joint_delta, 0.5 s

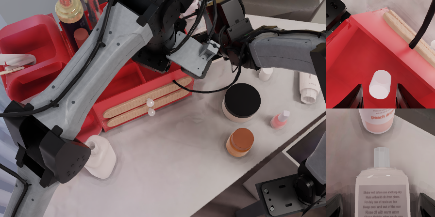R joints 18 103 50 -1 5 6, 402 -195 19, 59 10 -80, 17 -99 1, 78. L joints -51 136 148 -92 -3 77, 308 -57 170, 16 -10 -98, -77 61 -19, 35. Camera -39 24 829, 34 -8 -94, -23 -97 0

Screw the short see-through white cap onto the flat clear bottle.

R499507502500499498499 L506516513498507499499
